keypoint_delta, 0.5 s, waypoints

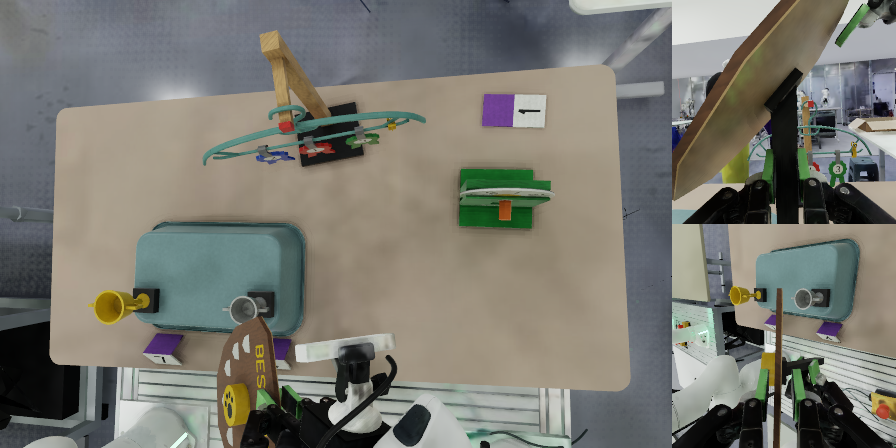R -150 445 -162, -66 73 16, 74 67 -3, 23. L -203 574 -207, -10 -31 95, 99 3 12, 21. Camera 860, -19 98 6, 98 19 0

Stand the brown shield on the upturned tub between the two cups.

R499500500516516499482485500 L499499499480500498521501503
